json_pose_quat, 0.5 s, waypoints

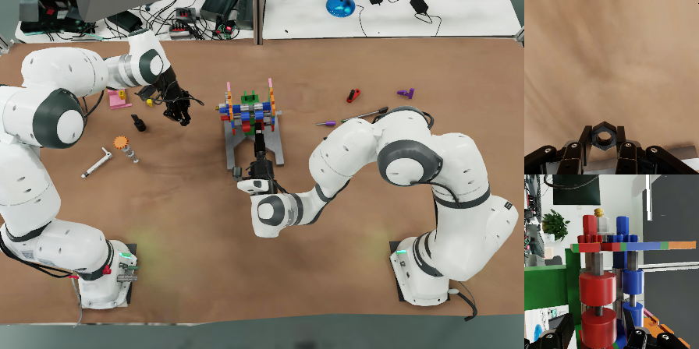R 389 13 233, 96 9 27, -27 -2 96, 56. L 509 290 96, -30 -22 -93, 90 -38 -20, 26. Camera -177 3 1172, 39 0 -92, -1 -100 0
{"right": {"position": [0.389, 0.013, 0.233], "rotation": [0.540, 0.405, 0.446, 0.588], "gripper": 0.056}, "left": {"position": [0.509, 0.290, 0.096], "rotation": [0.005, 0.809, 0.556, -0.192], "gripper": 0.026}}

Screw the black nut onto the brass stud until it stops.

{"left": {"position": [0.492, 0.274, 0.139], "rotation": [0.007, 0.661, 0.688, -0.299], "gripper": 0.000}}
